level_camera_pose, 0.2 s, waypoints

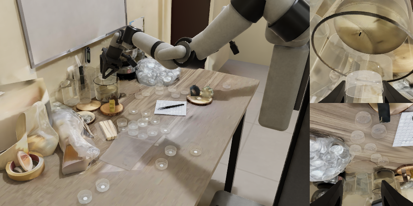R 200 427 1165, -50 86 9, -17 0 -98, 38. L -209 498 1126, -46 89 3, 34 20 -92, 36. Camera 611, 0 49 87, 100 0 0
R550607541450586509483500402038 L448625531454589503534520408036

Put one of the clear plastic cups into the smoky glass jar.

R550607541450586509483500402039 L447625532453588503533521408029
